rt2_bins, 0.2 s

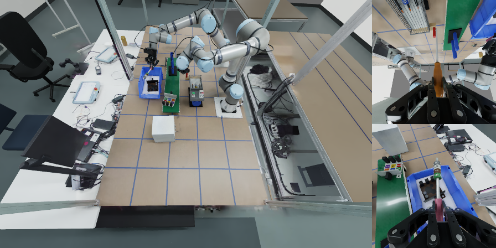R 762 56 187, 16 47 -87, 94 -33 0, 20. L 432 173 411, -10 -91 -41, 99 -11 1, 24. Camera 461 1142 1032, -4 -49 -87, -100 0 5

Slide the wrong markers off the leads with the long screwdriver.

0 128 128 127 128 128 128 254 128 128 128 128 128 128 255
